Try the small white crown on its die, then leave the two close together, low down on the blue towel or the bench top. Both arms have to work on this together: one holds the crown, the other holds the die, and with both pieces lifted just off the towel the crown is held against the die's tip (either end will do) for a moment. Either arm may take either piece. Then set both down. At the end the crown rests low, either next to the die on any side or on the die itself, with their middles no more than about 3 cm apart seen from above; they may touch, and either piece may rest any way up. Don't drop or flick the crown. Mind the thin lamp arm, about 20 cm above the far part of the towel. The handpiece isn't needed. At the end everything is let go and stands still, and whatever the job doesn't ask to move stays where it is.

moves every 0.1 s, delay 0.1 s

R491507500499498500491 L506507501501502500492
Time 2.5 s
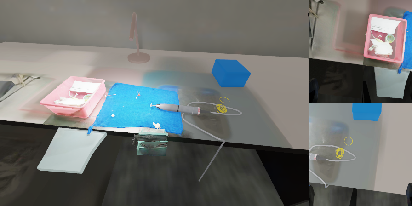C542 R585508323498587549600500504098 L407508319500587549600499502098

R482514499498496500491 L513514501503503499492
R473521498498495499487 L519519500505505499488
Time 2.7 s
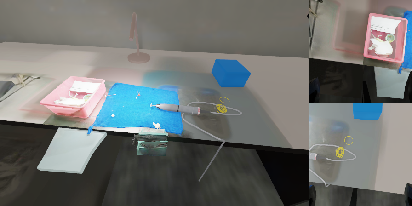C542 R583510323497588548600501506092 L407511319500587548600499502093

R469521497499495499491 L524518498507506499491
R468521495499495498500 L526518498508506498495
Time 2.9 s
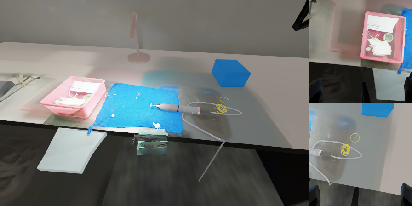C542 R579513323494589546600501509086 L409514320501587549600499499087

R481513496 L518511498506503498500
R482514497499498498491 L518513498505503498491
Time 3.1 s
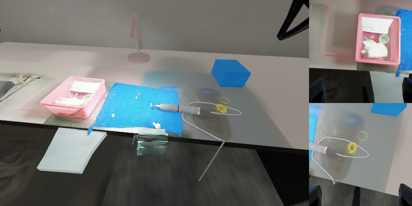C542 R572518322492589544599501515082 L414519320504585553600499494083

R478517499500498498491 L520515500506504498491
R470522497499496499495 L524520499506505498500
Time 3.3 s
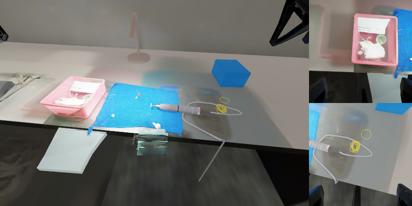C542 R570520322492590543599501516077 L416521320505584554600499493079

R481515497 L516512498505503498500
R481514497500498499491 L516512498505503498492
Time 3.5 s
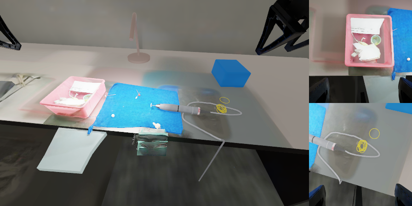C542 R564524322491591541598500521073 L420525320508582556599498489075

R477516499500497498491 L519514501507504498492
R470522497499495498500 L524520500507505498500
